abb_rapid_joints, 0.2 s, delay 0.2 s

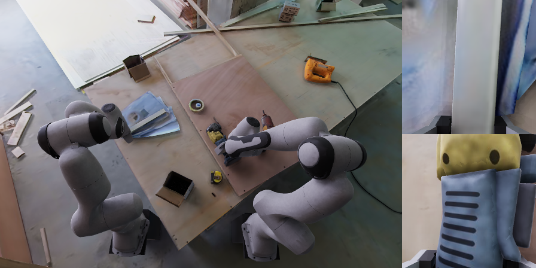R joints -49 24 63 -151 -3 160 26, 384 -154 101, -13 33 -94, 53 -78 -35, 52. L joints 21 32 -5 -130 9 162 103, 503 459 24, -1 0 -100, -76 -65 1, 33. Camera -93 -6 1224, 45 0 -89, 3 -100 2
T_ROB_R: MoveAbsJ [-49.0,24.2,62.5,-151.3,-2.5,159.6,25.8], vmax, fine, tool0;
T_ROB_R: g_MoveTo 51.9;
T_ROB_L: MoveAbsJ [20.8,31.8,-5.2,-130.2,8.5,161.6,102.9], vmax, fine, tool0;
T_ROB_L: g_MoveTo 32.7;

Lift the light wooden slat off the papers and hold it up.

T_ROB_R: MoveAbsJ [-45.2,27.1,59.1,-148.7,-3.8,161.9,25.8], vmax, fine, tool0;
T_ROB_R: g_MoveTo 10.6;
T_ROB_L: MoveAbsJ [20.9,31.7,-5.3,-130.2,8.4,161.6,103.0], vmax, fine, tool0;
T_ROB_L: g_MoveTo 0.0;
